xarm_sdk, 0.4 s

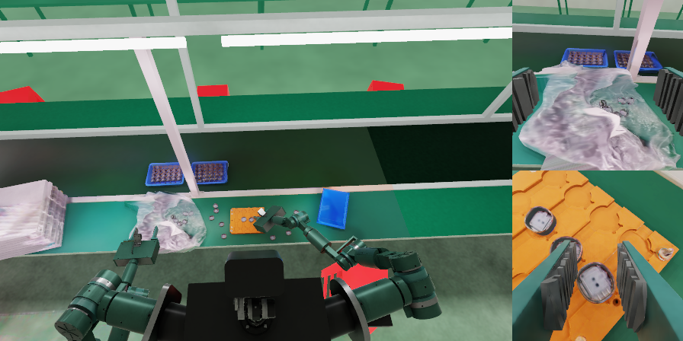R 517 -32 50, 49 47 -74, 68 -73 -1, 27. L 363 461 284, 93 -1 -36, 1 -100 4, 80. Camera -137 1 1440, 56 -2 -82, -5 -100 -1
right.set_servo_cartesian([516.7, -31.6, 49.6, -179.5, -42.5, 42.9])
right.set_gripper_position(289)
left.set_servo_cartesian([362.5, 461.2, 284.2, 173.0, -68.9, 6.8])
left.set_gripper_position(850)

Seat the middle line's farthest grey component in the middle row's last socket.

right.set_servo_cartesian([517.8, -30.3, 47.7, -180.0, -41.7, 43.2])
right.set_gripper_position(0)
left.set_servo_cartesian([362.5, 461.2, 284.2, 173.1, -68.9, 6.7])
left.set_gripper_position(842)
